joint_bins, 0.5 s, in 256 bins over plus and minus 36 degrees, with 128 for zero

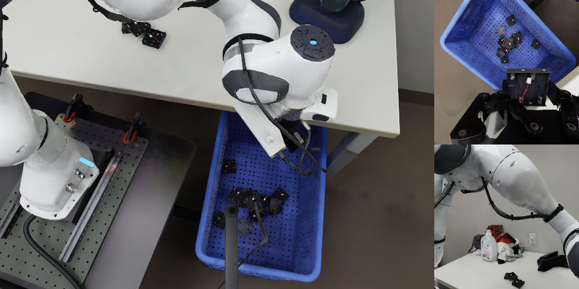R joints -38 17 -32 -125 13 140 -37, 200 -527 109, -1 -2 -100, 66 75 -2, 63. Camera -152 -481 831, 37 12 -92, 30 -95 0

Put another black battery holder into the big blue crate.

124 129 125 130 129 127 134 65
